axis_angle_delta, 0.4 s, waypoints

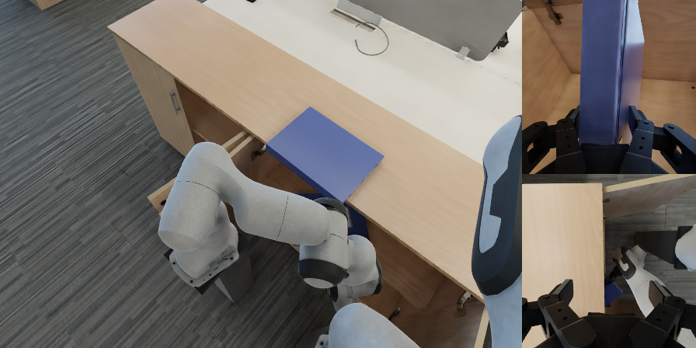R 329 -254 720, 0 -2 -100, -100 2 0, 85. L 351 12 19, 62 71 -32, 21 24 95, 49. Camera -128 -54 1278, 37 33 -87, 67 -75 0

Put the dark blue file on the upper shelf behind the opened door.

left position: 0.0 0.0 3.6; rotation: 0.75 -0.66 0.00 4.8; gripper: 4.9
